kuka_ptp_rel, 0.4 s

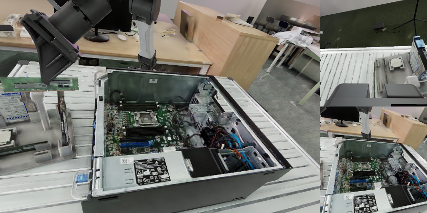R joints 0 120 126 -53 27 48, 530 -50 238, 60 -45 -66, -75 -60 -28, 0. Camera 764 221 464, -77 -10 -62, -29 93 22

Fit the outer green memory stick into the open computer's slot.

PTP_REL {A1 7.35, A2 -4.32, A3 -4.92, A4 -4.22, A5 5.53, A6 8.43}
